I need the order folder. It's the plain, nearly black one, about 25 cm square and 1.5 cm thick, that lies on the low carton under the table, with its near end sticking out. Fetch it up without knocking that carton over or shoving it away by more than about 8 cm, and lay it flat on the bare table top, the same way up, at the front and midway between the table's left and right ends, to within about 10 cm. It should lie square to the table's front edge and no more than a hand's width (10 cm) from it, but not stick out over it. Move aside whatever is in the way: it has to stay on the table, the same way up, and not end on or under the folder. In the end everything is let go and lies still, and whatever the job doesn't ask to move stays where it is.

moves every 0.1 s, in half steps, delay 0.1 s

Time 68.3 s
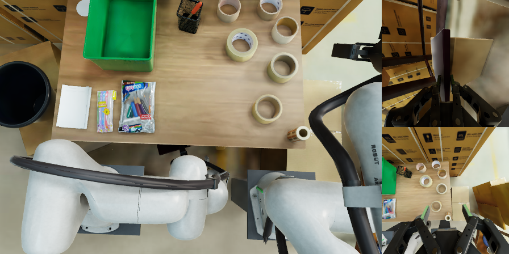C581 R589642316501588548600501496085e570599167 L484834279477546586515589456023e495684228

L490382471517498513478
L490402473509498511480
L491422479506498508481
L489444487504498506483
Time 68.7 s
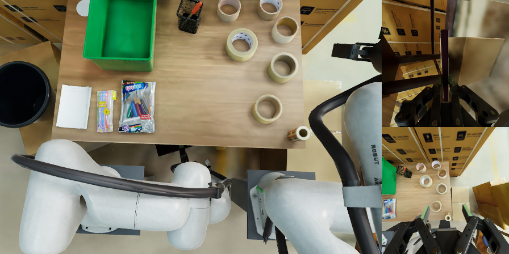C581 R589642316501588548600501496085e570599167 L484825277476538589512592464016e496680224

L484454497504498506483
L482458501506498506483
L484460501506498506490
L490464501506498506490
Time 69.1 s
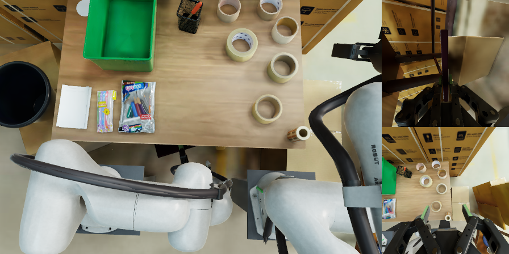C581 R589642316501588548600501496085e570599167 L483822276475538589512592463016e497677223

L498470502504500504490
L502480504
L502488504
L502498504
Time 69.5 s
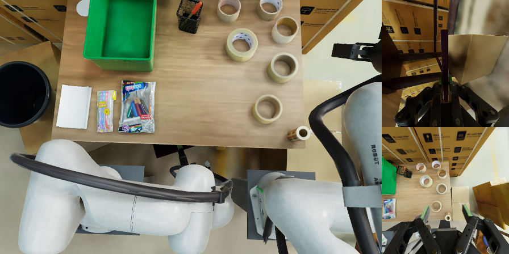C581 R589642316501588548600501496085e570599167 L483818275474537589511593465016e498674222

L500502504
L500506502
L500506500
L500506500
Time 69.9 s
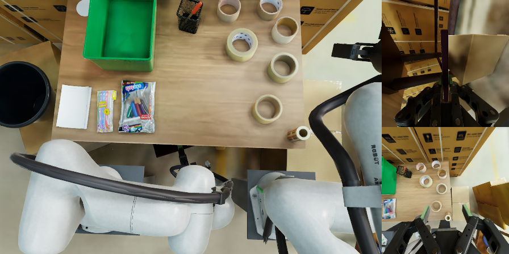C581 R589642316501588548600501496085e570599167 L483817276474536590510593465016e498674222

L500506500
L500506500
L500506500
L500506500
L500506500
L500506500
L500506500
L500506500
L500506500
L500504500
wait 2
